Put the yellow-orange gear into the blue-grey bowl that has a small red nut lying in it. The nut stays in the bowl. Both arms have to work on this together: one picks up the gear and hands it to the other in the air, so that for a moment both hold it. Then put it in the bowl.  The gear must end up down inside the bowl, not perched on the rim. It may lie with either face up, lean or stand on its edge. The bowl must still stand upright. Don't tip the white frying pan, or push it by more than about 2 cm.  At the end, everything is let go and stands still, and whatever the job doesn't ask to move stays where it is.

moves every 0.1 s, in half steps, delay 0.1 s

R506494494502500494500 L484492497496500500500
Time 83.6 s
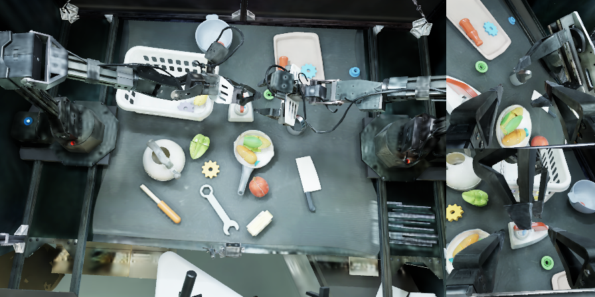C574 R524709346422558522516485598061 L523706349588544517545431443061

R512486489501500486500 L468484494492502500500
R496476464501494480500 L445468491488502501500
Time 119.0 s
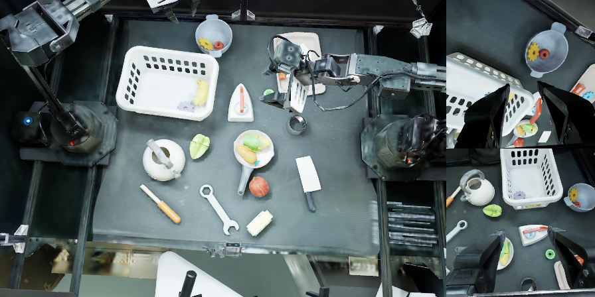C574 R524684342426565517522499598059 L476701403509599506589489544039

hold
hold
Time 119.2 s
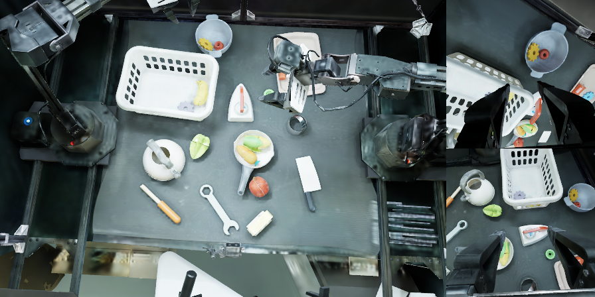C574 R524684342426565517522499598059 L476701403509599505589489544039

hold
hold
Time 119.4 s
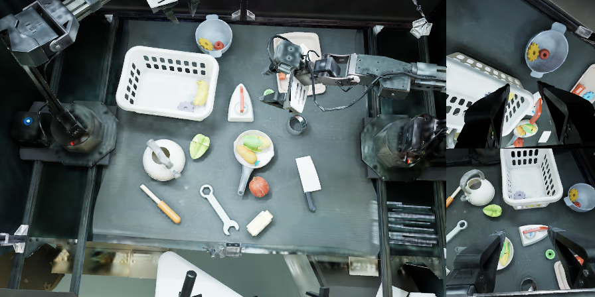C574 R524684342426565517522499598059 L476701403509599505589489544039

hold
hold
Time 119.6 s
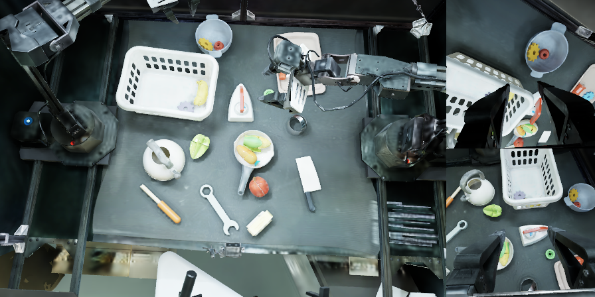C574 R524684342426565517522499598059 L476701403509599505589489544039

hold
hold
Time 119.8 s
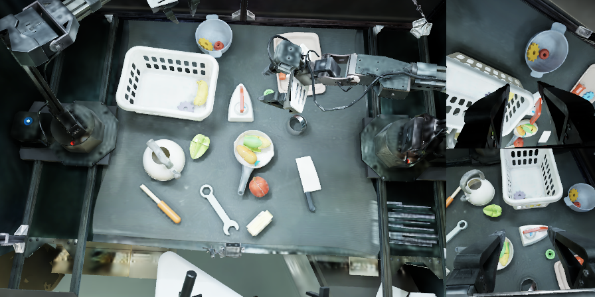C574 R524684342426565517522499598059 L476701403509599505589489544039

hold
hold
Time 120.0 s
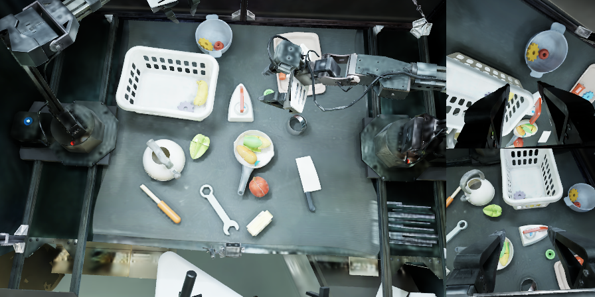C574 R524684342426565517522499598059 L476701403509599506589489544039

done
